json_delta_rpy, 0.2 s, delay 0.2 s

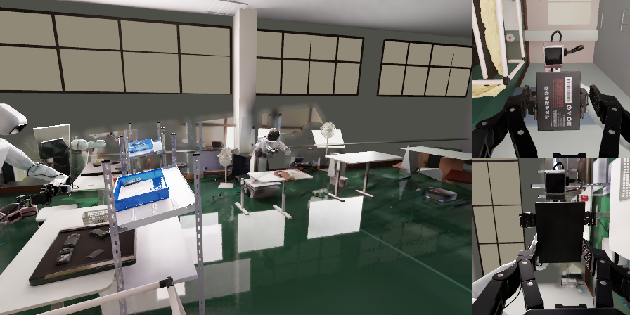R 242 -55 413, 24 97 0, -1 0 -100, 52. L 275 -40 414, 9 -100 0, 0 0 100, 67. Camera 898 -1632 938, 32 92 -21, 95 -33 0

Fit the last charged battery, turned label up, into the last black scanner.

{"right": {"grip": 0.39}, "left": {"position": {"x": 0.5, "y": -1.2, "z": -0.1}, "rotation": {"roll": 0.3, "pitch": 0.4, "yaw": -0.2}, "grip": 0.60}}
